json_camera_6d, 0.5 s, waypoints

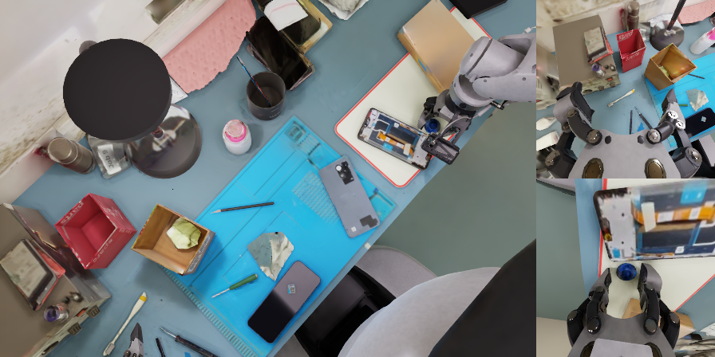R 374 -117 1017, -9 33 94, -85 -51 10, 48. L -272 267 728, -38 -63 68, 89 -45 9, 121. Camera 998, 0 -17 -99
{"right": {"position": [0.374, -0.117, 1.017], "rotation": [-0.514, 0.795, -0.323, -0.853, -0.512, 0.097], "gripper": 0.048}, "left": {"position": [-0.272, 0.267, 0.728], "rotation": [-0.245, -0.637, -0.731, 0.890, -0.447, 0.091], "gripper": 0.121}}

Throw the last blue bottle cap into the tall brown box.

{"right": {"position": [0.374, -0.118, 1.013], "rotation": [-0.512, 0.796, -0.321, -0.854, -0.513, 0.091], "gripper": 0.000}, "left": {"position": [-0.272, 0.267, 0.728], "rotation": [-0.245, -0.637, -0.731, 0.890, -0.447, 0.091], "gripper": 0.121}}
